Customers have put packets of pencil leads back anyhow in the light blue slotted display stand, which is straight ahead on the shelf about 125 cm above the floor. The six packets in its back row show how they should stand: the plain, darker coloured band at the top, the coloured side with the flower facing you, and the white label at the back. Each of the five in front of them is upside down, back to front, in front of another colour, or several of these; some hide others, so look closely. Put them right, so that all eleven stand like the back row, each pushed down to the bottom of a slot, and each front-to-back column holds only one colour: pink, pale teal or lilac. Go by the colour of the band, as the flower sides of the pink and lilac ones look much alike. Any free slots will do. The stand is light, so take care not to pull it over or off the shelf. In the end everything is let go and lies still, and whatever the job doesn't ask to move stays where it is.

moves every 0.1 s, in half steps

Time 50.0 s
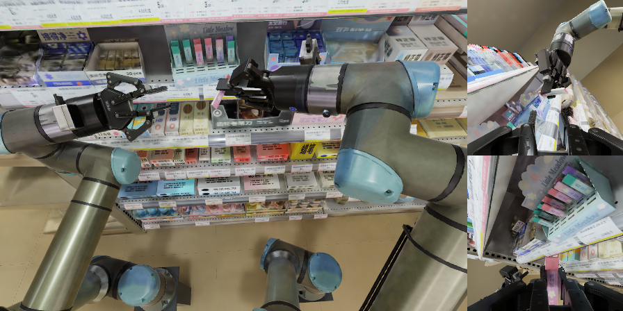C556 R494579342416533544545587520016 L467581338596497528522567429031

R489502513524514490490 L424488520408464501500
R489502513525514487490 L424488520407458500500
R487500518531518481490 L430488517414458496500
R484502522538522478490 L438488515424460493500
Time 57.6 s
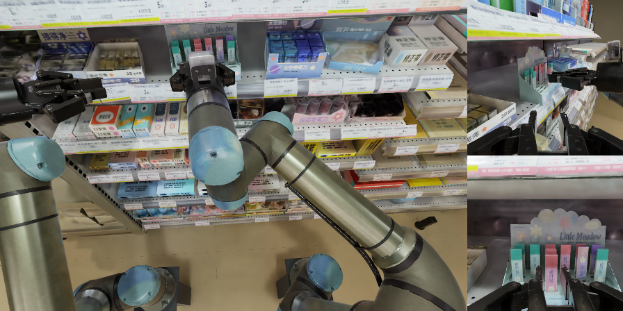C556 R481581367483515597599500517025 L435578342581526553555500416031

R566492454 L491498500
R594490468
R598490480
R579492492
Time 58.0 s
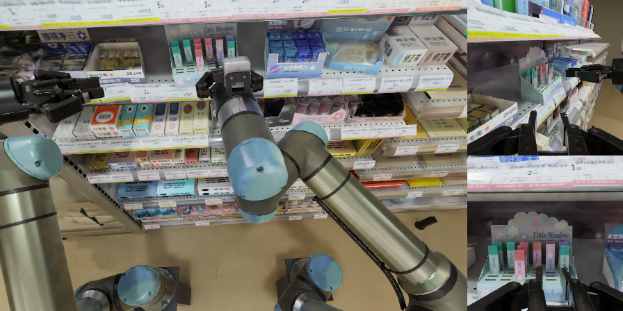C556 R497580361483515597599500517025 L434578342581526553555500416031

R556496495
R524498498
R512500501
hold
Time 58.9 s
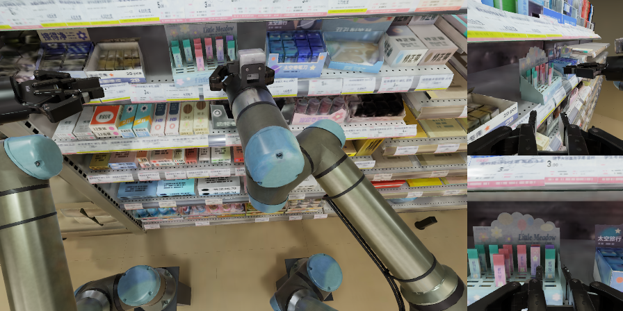C556 R501580366483515598599500517025 L434578342581526553555500416031

R490498566
R492498554
R493498542
R493498538
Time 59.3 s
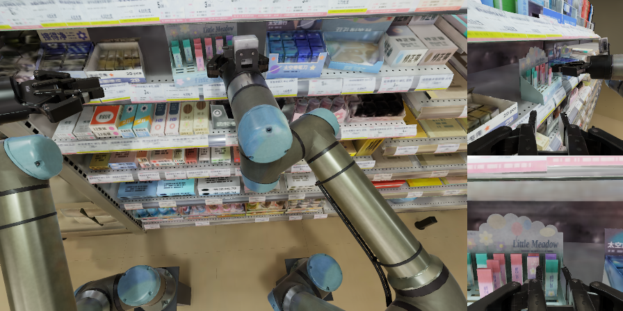C556 R499580377484514598599499516025 L434578342581526553555500416031

R496498522
R498498510
R501498502501500502475
R502498499501500502475
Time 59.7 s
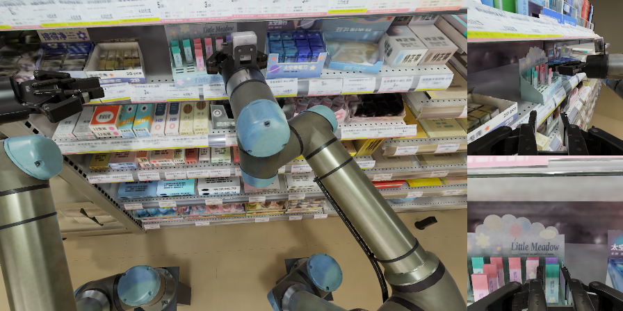C556 R499579379484514598599500516020 L434578342581526553555500416031

R500500500500500500476
R500502500500500500485
R500502500500500500485
R500500500500500500485
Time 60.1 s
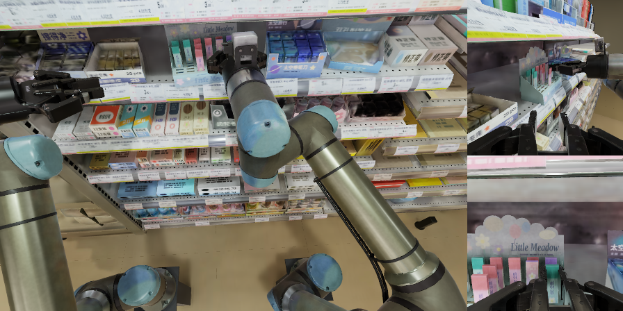C556 R499579379484514598599500516016 L434578342581526553555500416031

R500500500
hold
hold
R500490500
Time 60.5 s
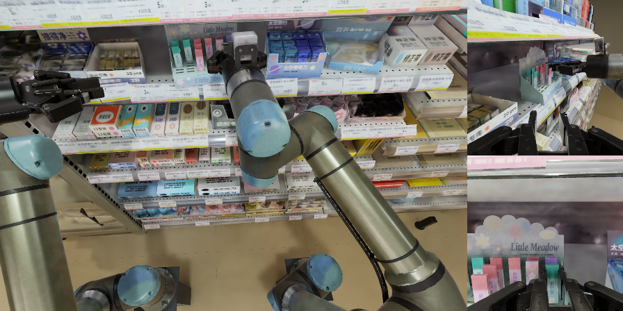C556 R499579379484514598599500516016 L434578342581526553555500416031

R500478500
R500466500
R500464500
R503470485
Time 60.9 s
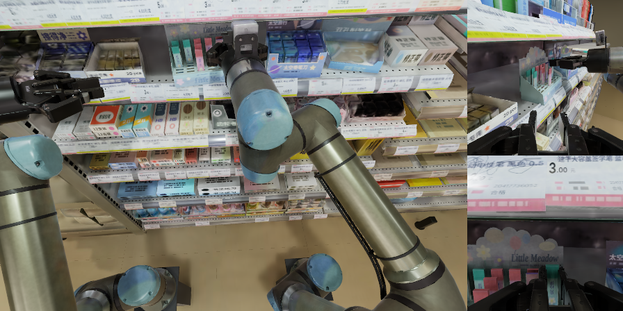C556 R499575379484514598599500516016 L434578342581526553555500416031

R505480470
R505490441
R504494423
R465506421497500499490
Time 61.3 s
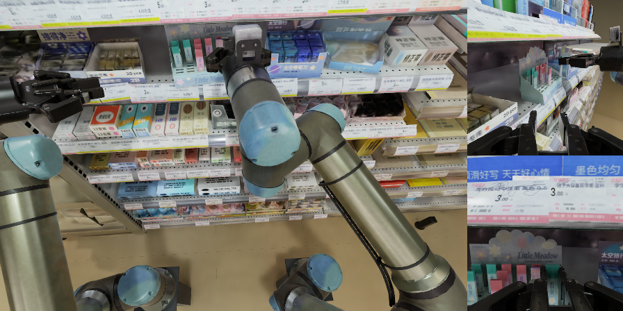C556 R499572369484514598599499516016 L434578342581526553555500416031

R428512432496500500490
R392518442493500499490
R391516445493500499490
R399516452493500499490
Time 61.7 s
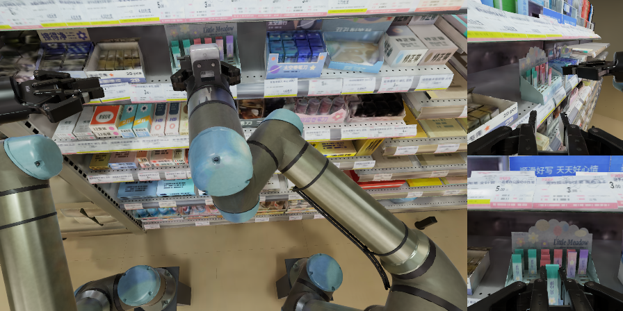C556 R482576358484518597599499516016 L434578342581526553555500416031

R411514457
R438510469496500502490
R454506477
R481500490
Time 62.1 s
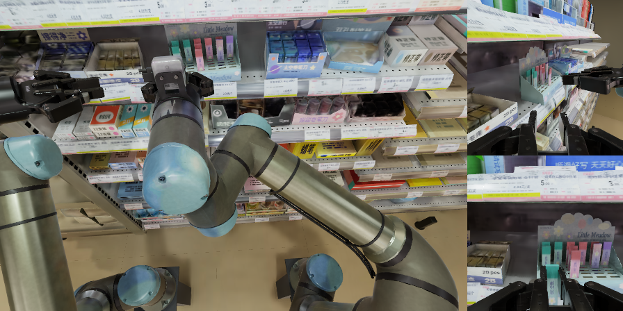C556 R472577353484520597599500516016 L434578342581526553555500416031

R490500494
hold
hold
R499490519
R495482537503500505490
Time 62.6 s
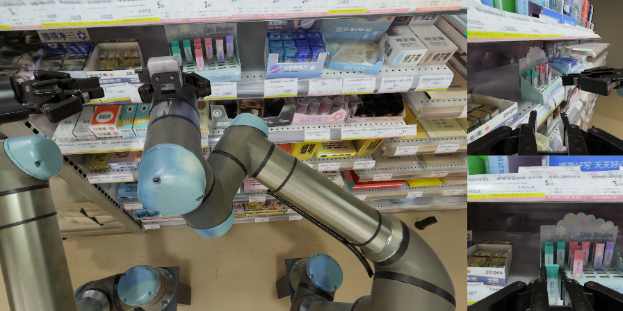C556 R470577354484520597599500516016 L434578342581526553555500416031

R492472566501500511490
R491472577498502517490
R496480574487502518490
R499496562481502519490
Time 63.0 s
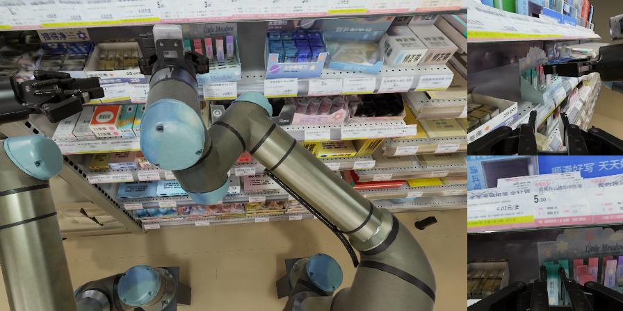C556 R469573367483522596598510515016 L434578342581526553555500416031

R501508536484502513490
R501514522492502506490
R498514505
R500512504
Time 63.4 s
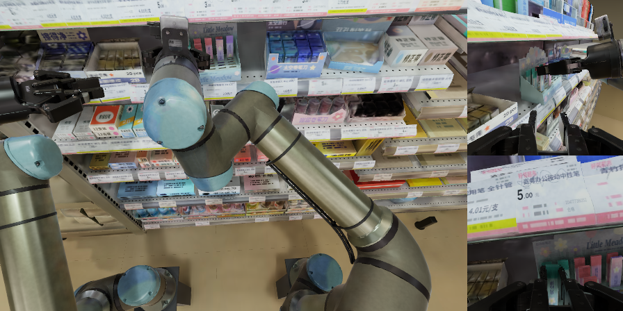C556 R469575371483527595598515513016 L434578342581526553555500416031

R500504500
R502502499
R501502502
hold
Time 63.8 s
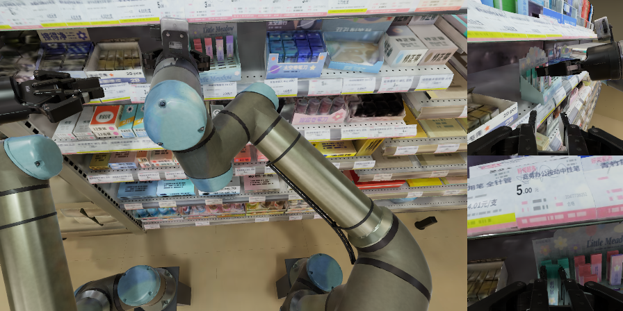C556 R469576371483527595598515513016 L434578342581526553555500416031

R500500504
R500500504
R502500504
R504500503
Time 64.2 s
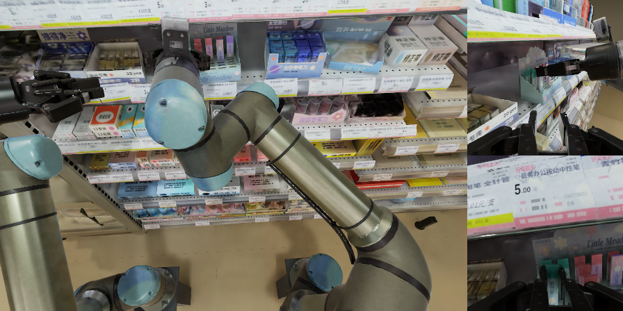C556 R469576371483527595598515513016 L434578342581526553555500416031

R504500500
R504500500
R501500497504498495490
R497502495509498491490
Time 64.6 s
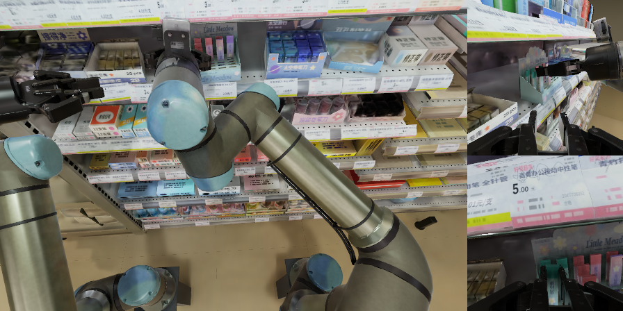C556 R469576371483527595598515514016 L434578342581526553555500416031

R494502489517498484490
R491502487523498483490
R493502490516498487490
R495502496508500494490
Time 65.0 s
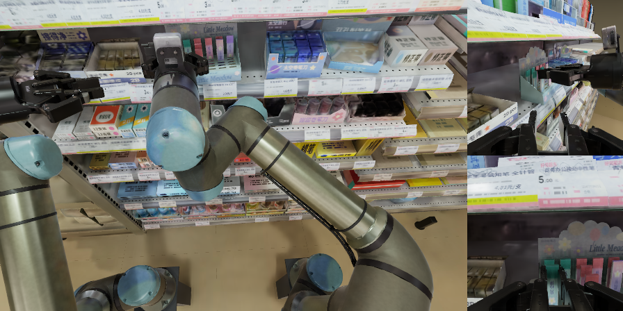C556 R468576369484517597599503516016 L434578342581526553555500416031

hold
hold
R500502500
R497504499504500498490
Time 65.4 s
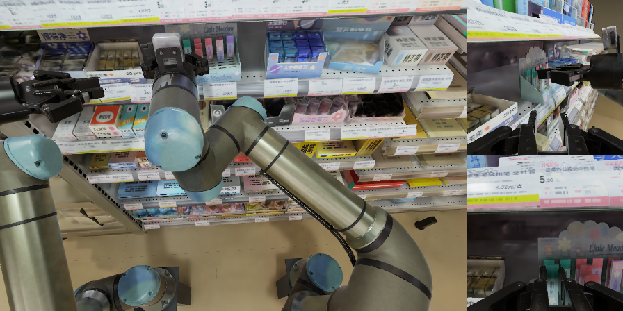C556 R468576369484517597599503516016 L434578342581526553555500416031

R497504499
R498504496505500497490
R499506498505500497490
R499506498504500495490
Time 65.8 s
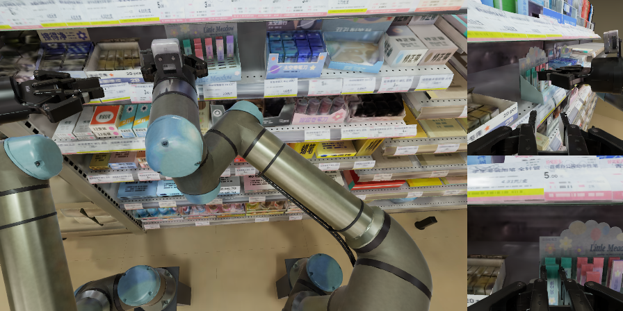C556 R468577369484514598599501516016 L434578342581526553555500416030

R499504498
R497506499
R500506500
R500508500
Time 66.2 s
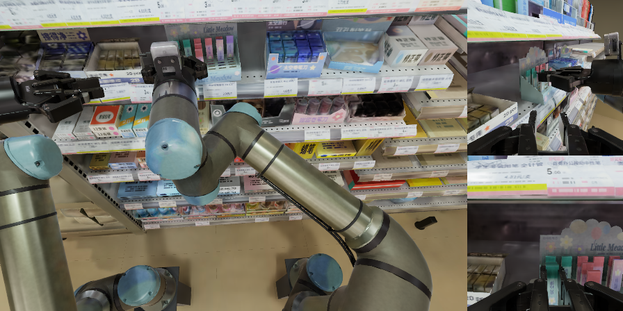C556 R468578369484514598599500516016 L434578342581526553555500416030

R500506500
R502504499
R502504499
R502506499
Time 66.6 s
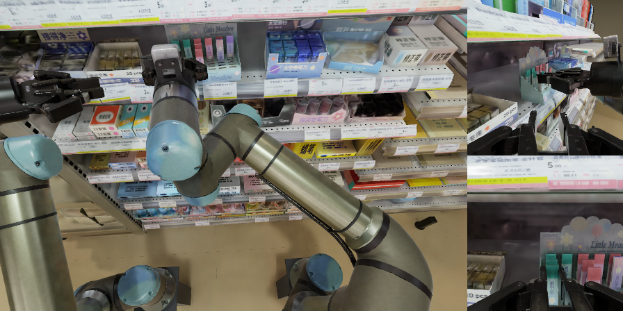C556 R467579369484514598599500516016 L434578342581526553555500416030

R500504500
R502504499
hold
hold
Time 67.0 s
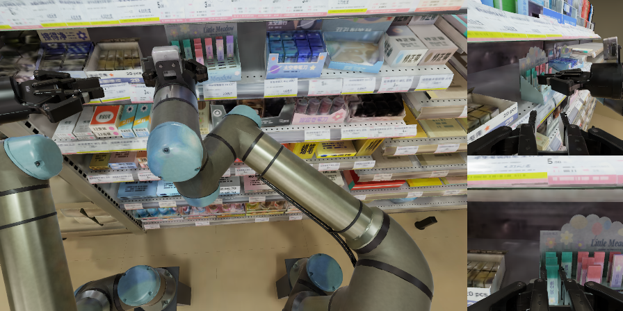C556 R468579369484514598599500516016 L434578342581526553555500416030

hold
hold
R500500500500500500514
R500500500500500500510
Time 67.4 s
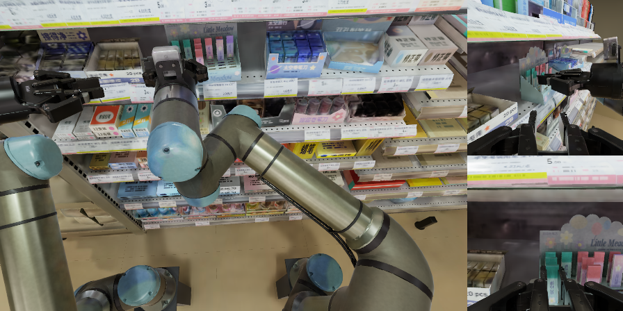C556 R468579369484514598599500516016 L434578342581526553555500416030

R500500500500500500510
hold
R504498482
R507496462
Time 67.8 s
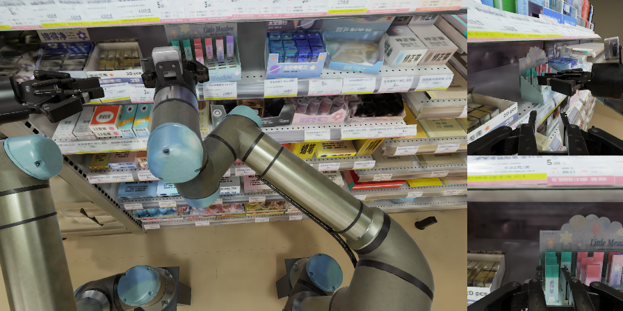C556 R468579367484514598599500516025 L434578342581526553555500416030

R516498453497504533500
R526500459494506565500
R533504478487510604500
R537506489485510617500
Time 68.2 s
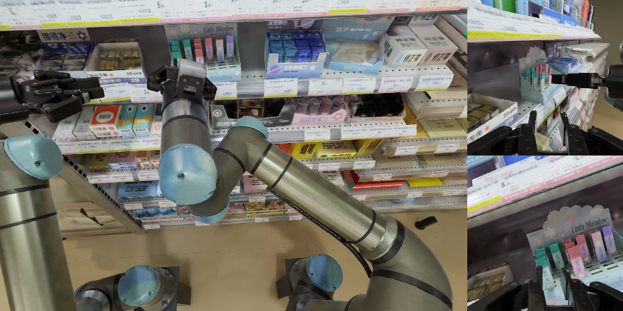C556 R472579361483512598594532512025 L434578342581526553555500416030

R538508498482512628500
R538508500483510625500
R538506500483510627500
R538506500483510627500
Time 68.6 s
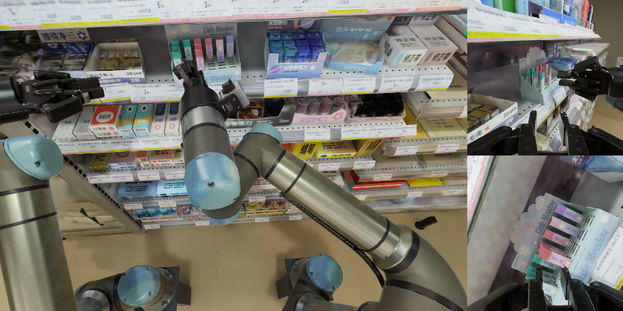C556 R479581361482508598533594499025 L434578342581526553555500416030

R538506498482508628500
R538508500481508626500
R538508500482508628500
R538508500482508628500
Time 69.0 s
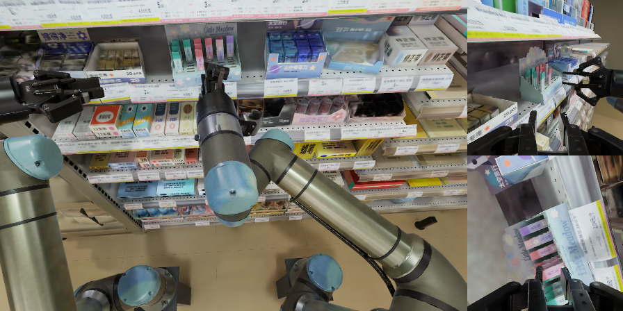C556 R485582360482505598465593489025 L434578342581526553555500416030

R538508500483508627500
R538508500483506627500
R534506500485504617500
R531506499487504607500
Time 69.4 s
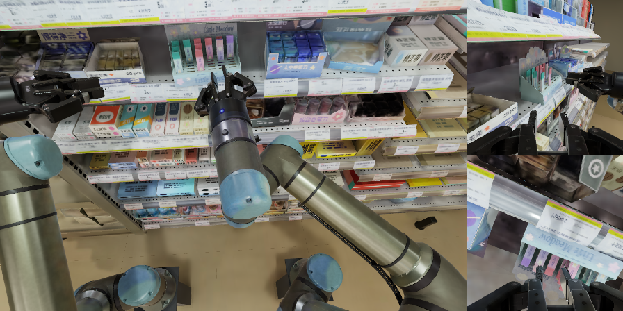C556 R493583360483501599406531484025 L434578342581526553555500416030

R522504499490502575500
R516504500492502554500
R507500501497500524500
R503500501498500510500
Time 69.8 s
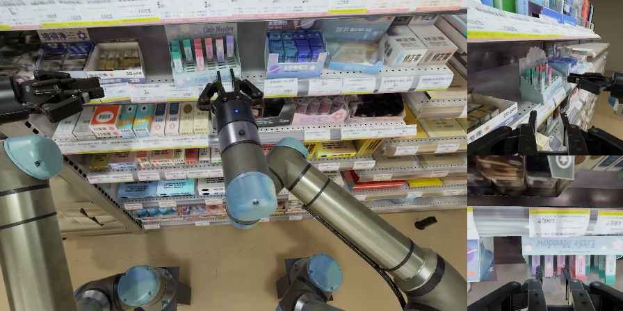C556 R495584360484500599401500484025 L434578342581526553555500416030

hold
hold
hold
hold
R498502517
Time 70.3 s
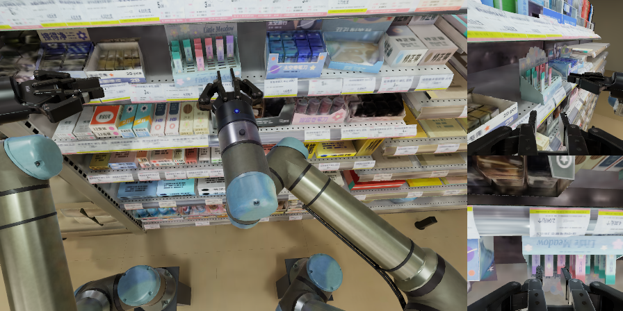C556 R495584360484500599401500484025 L434578342581526553555500416030

R496502531
R491500555
R488496567
R487496566
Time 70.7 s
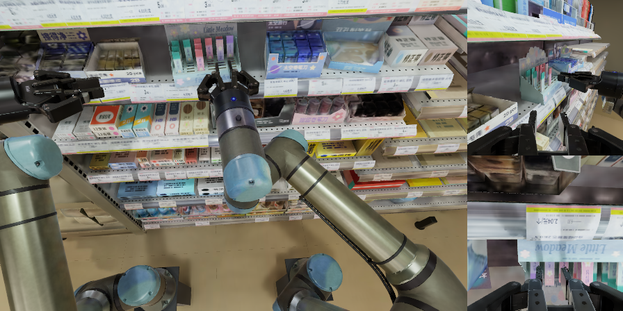C556 R494584370484500599401501484025 L434578342581526553555500416030

R491498555
R493498542
R495498541
R495498534
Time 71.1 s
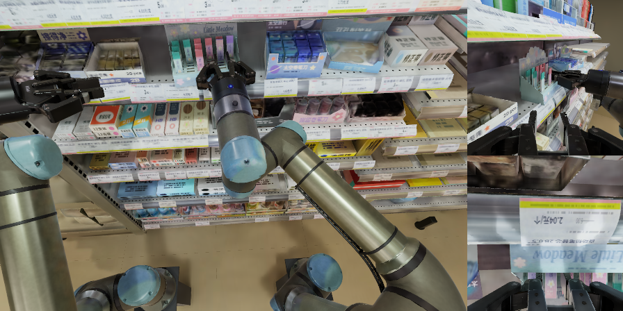C556 R493584378484500599401501484025 L434578342581526553555500416030

R495498530
R496498518
R498498508
R500498500500500500475
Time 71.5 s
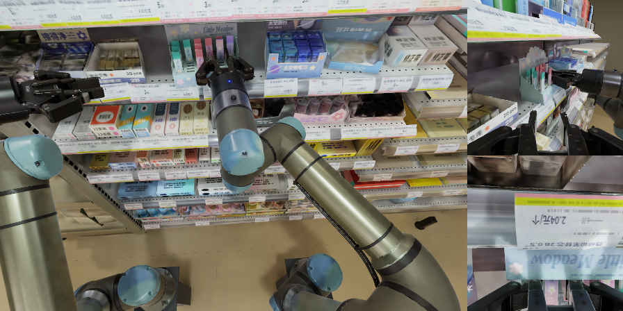C556 R492584381484500599401501484025 L434578342581526553555500416030

R499498498500500500475
R500498500500500500476
R500496500501500502485
R500498500501500502485
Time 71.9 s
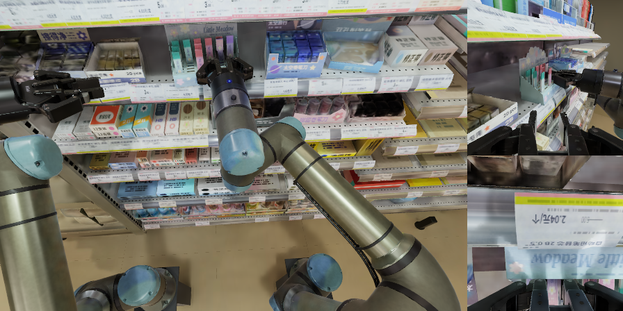C556 R492584381484500599401500484016 L434578342581526553555500416030

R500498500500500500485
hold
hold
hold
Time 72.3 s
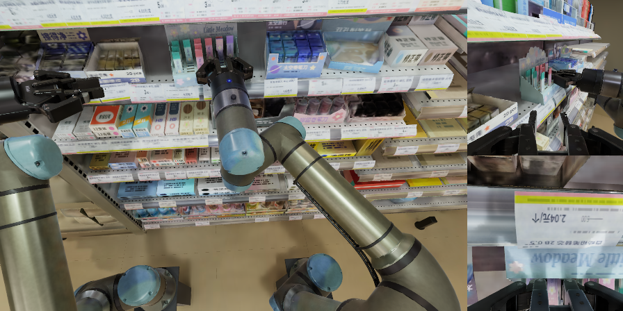C556 R492584381484500599401501484016 L434578342581526553555500416030

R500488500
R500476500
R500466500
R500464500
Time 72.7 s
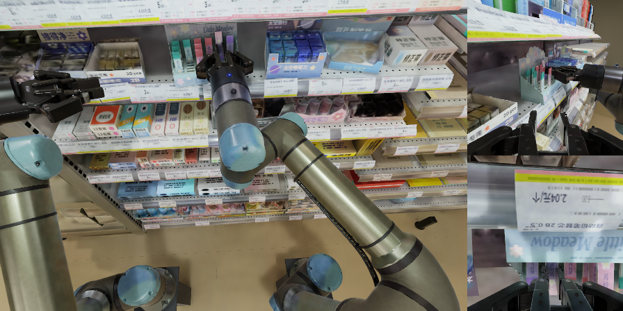C556 R492581381484500599401500484012 L434578342581526553555500416030

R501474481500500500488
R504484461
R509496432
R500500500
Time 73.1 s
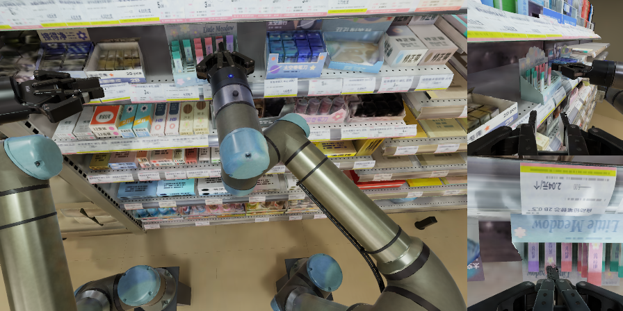C556 R493577375484500599401500484000 L434578342581526553555500416030

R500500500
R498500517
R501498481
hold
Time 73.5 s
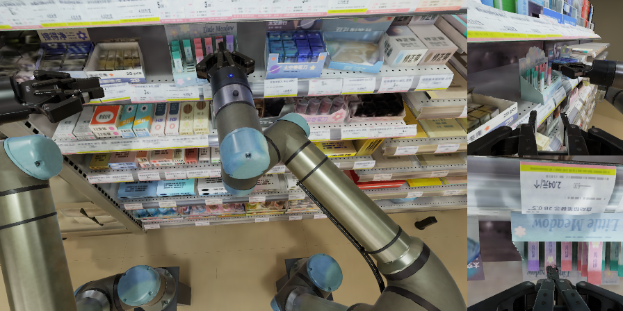C556 R493576375484500599401500484000 L434578342581526553555500416030

hold
hold
R499516503500500500525
R500528504500498500525
R500540509500498500523
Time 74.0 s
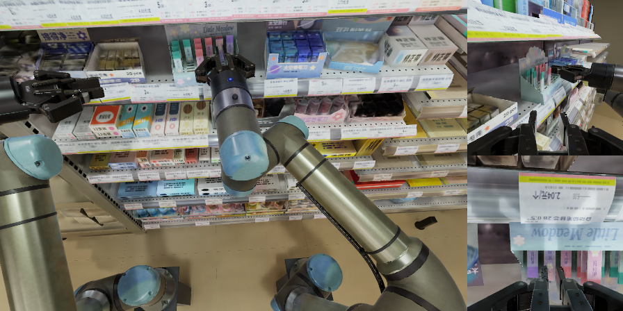C556 R493580375483500599401500483019 L434578342581526553555500416030

R502538512500498500511
R500528521
R498516526
R496504527
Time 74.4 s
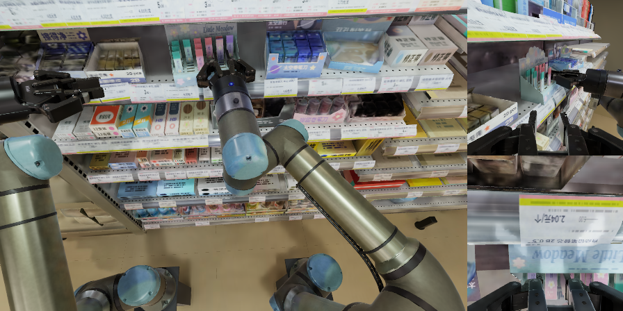C556 R492584379483500598402500483025 L434578342581526553555500416030

R495502525
R497500515
R499500507
R501498502503500501475
